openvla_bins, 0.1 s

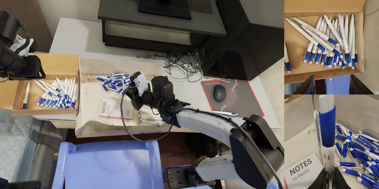R -63 -13 692, -80 -26 54, 57 -62 54, 9. L -366 -65 572, -2 21 98, 100 -5 3, 41. Camera 715, 18 -47 -87

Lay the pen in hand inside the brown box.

124 125 123 146 130 114 0 142 125 128 122 139 122 106
